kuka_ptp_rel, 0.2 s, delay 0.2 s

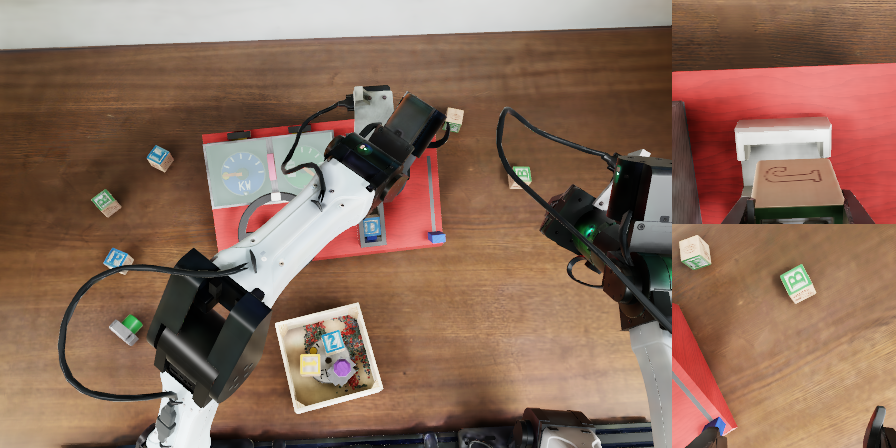R joints -6 62 62 -53 0 28, 288 -285 230, 60 -7 -80, -44 -87 -25, 50. L joints -42 119 102 -42 -26 -36, 439 -37 143, 62 3 -79, 6 -100 1, 30. Camera 34 36 895, 36 -2 -93, -4 -100 1

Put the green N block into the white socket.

R: GRIP(49.6)
L: PTP_REL {A1 0.03, A2 -0.16, A3 -0.16, A4 0.01, A5 0.04, A6 -0.02}
L: GRIP(0.0)
